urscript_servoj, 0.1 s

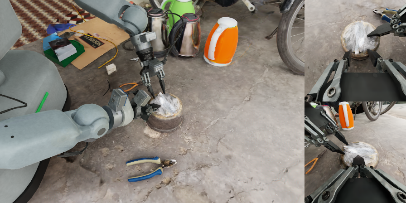R joints -62 80 -19 71 10 0 5, 412 131 91, 67 58 -46, 66 -76 0, 0. L joints 62 -49 -3 -86 -5 24 39, 411 195 96, 32 -47 -82, -83 -56 0, 48. Camera 396 -376 689, -1 66 -75, 100 2 0
servoj([-1.0898, 1.3905, -0.3388, 1.2383, 0.1743, 0.0073, 0.0793]) # right
rq_move(255) # right
servoj([1.0857, -0.8493, -0.0569, -1.4928, -0.0908, 0.4123, 0.6773]) # left
rq_move(134) # left

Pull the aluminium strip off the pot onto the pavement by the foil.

servoj([-1.0948, 1.3870, -0.3399, 1.2267, 0.1792, -0.0183, 0.0774]) # right
servoj([1.0839, -0.8498, -0.0556, -1.4963, -0.0898, 0.4250, 0.6765]) # left
rq_move(136) # left
